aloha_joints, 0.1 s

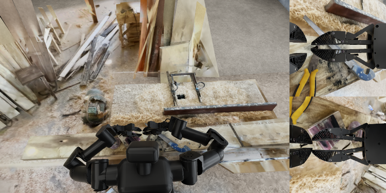R joints -43 -56 54 -138 -35 51 30, 346 -10 98, 14 70 -70, 99 -5 15, 7. L joints -22 49 -36 -138 8 50 -53, 347 27 85, 12 -70 -70, -98 1 -17, 21. Camera -144 -16 1317, 56 -1 -83, -6 -100 -3
[-0.376, 0.857, -0.636, -2.416, 0.131, 0.873, -0.923, 0.20, -0.756, -0.985, 0.945, -2.416, -0.617, 0.890, 0.524, 0.07]

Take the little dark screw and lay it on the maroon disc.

[-0.383, 0.840, -0.651, -2.403, 0.124, 0.872, -0.917, 0.21, -0.771, -0.974, 0.965, -2.407, -0.585, 0.861, 0.551, 0.00]
